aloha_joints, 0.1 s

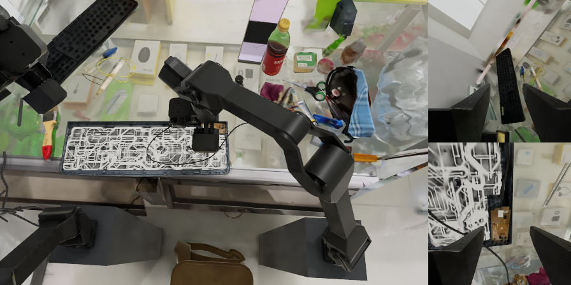R joints 52 124 105 -66 8 -40, 292 17 65, 16 -2 -99, 99 2 16, 54. L joints 7 60 79 -53 8 59, 298 320 340, 84 -5 -54, -47 -57 -67, 38. Camera -26 -10 785, 34 1 -94, 5 -100 1
[0.115, 1.046, 1.378, -0.917, 0.147, 1.032, 0.44, 0.901, 2.162, 1.833, -1.156, 0.142, -0.696, 0.63]

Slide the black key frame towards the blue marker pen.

[0.115, 1.046, 1.378, -0.917, 0.147, 1.032, 0.44, 0.914, 2.015, 1.738, -1.060, 0.139, -0.625, 1.00]
